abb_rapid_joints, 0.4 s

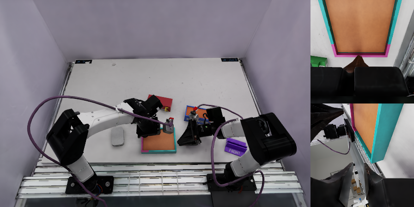R joints 13 88 22 9 -66 36, 168 -96 69, 1 94 -35, -1 -35 -94, 22. L joints -49 96 66 -48 10 40, 201 61 69, 0 -26 -97, -100 1 -1, 0. Camera -172 7 881, 56 1 -83, -2 -100 -2
T_ROB_R: MoveAbsJ [13.4,87.6,22.0,8.8,-65.5,35.9], vmax, fine, tool0;
T_ROB_R: g_MoveTo 21.7;
T_ROB_L: MoveAbsJ [-49.1,96.2,66.0,-48.2,9.7,39.9], vmax, fine, tool0;
T_ROB_L: g_MoveTo 0.0;

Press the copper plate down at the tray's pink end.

T_ROB_R: MoveAbsJ [16.1,90.0,21.0,17.3,-64.4,41.4], vmax, fine, tool0;
T_ROB_R: g_MoveTo 22.2;
T_ROB_L: MoveAbsJ [-49.7,99.0,61.7,-40.7,9.5,39.4], vmax, fine, tool0;
